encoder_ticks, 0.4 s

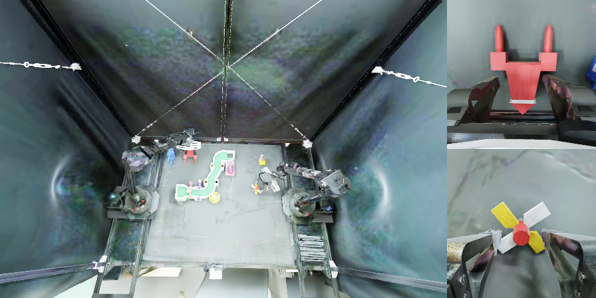R joints -60 -4 62 68 51 -138, 102 -230 42, -30 65 -69, 91 42 1, 43. L joints 52 20 11 2 53 -40, 332 207 35, 7 -2 -100, 0 100 -2, 63. Camera -234 9 1226, 45 -1 -90, 2 -100 2
1368,1999,2755,2819,2627,480,43,2635,2276,2178,2069,2647,1588,63

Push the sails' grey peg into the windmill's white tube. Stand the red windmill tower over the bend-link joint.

1371,2013,2760,2823,2631,483,44,2635,2283,2184,2067,2648,1589,64
